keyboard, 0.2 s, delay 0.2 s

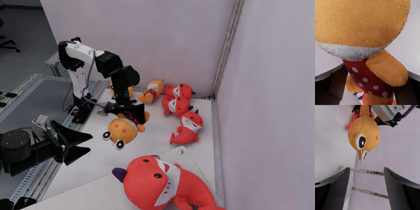R -229 502 349, 61 29 74, 36 -93 7, 65. L -96 585 510, 18 78 -61, -76 50 42, 74. Camera 807, 0 69 72, 100 0 0

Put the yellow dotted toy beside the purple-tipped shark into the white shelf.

R> x1 L> x41
